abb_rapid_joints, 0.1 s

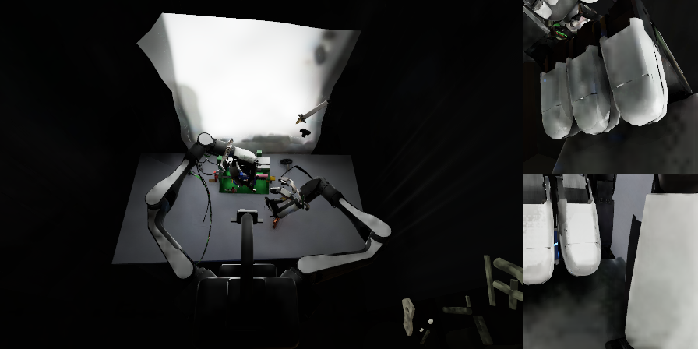R joints -16 -44 58 59 -77 96, 355 -84 225, 64 48 -60, 75 -54 37, 22, tips 39 99 68, 43 50 73, 26 76 4, 40 74 -8, 53 73 -26. L joints -6 -85 100 113 -74 -79, 369 17 302, -96 -20 -20, 22 -97 -10, 14, tips 37 -93 69, 36 -52 70, 20 -73 12, 33 -72 -2, 47 -71 -16. Camera -172 -18 1301, 51 -3 -86, -1 -100 2
T_ROB_R: MoveAbsJ [-16.0,-43.9,57.5,58.8,-76.8,96.0], vmax, fine, tool0;
T_ROB_R: g_MoveTo 22.5;
T_ROB_R: Set_thumb [39.2,98.9,68.4];
T_ROB_R: Set_index [42.7,50.2,72.9];
T_ROB_R: Set_middle [26.1,75.7,4.2];
T_ROB_R: Set_ring [39.7,73.7,-8.3];
T_ROB_R: Set_little [53.0,73.2,-26.0];
T_ROB_L: MoveAbsJ [-6.1,-85.2,100.1,112.8,-74.2,-79.5], vmax, fine, tool0;
T_ROB_L: g_MoveTo 13.8;
T_ROB_L: Set_thumb [36.7,-92.9,68.7];
T_ROB_L: Set_index [35.8,-52.1,70.2];
T_ROB_L: Set_middle [19.9,-72.7,11.9];
T_ROB_L: Set_ring [33.3,-71.8,-2.0];
T_ROB_L: Set_little [47.3,-71.2,-15.5];

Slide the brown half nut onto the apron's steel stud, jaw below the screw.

T_ROB_R: g_MoveTo 28.4;
T_ROB_R: Set_thumb [39.2,98.3,68.4];
T_ROB_R: Set_index [42.6,50.8,72.7];
T_ROB_R: Set_middle [26.0,75.7,4.2];
T_ROB_L: MoveAbsJ [-6.1,-84.9,98.9,111.7,-72.5,-80.4], vmax, fine, tool0;
T_ROB_L: g_MoveTo 0.0;
